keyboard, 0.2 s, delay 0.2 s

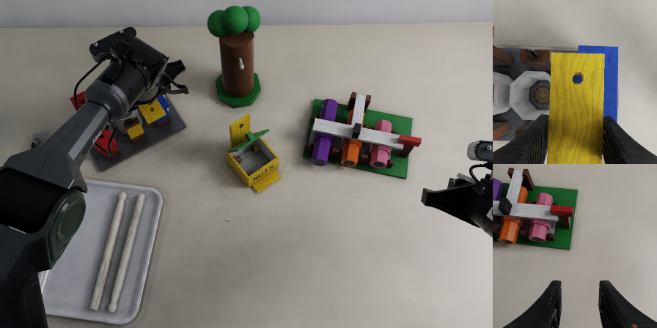R 330 638 250, 6 78 62, 99 1 -12, 27. L -199 728 477, -21 91 36, 85 -1 53, 38. Camera 856, 0 91 41, 100 0 0

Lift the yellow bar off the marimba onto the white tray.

L> w1 x8
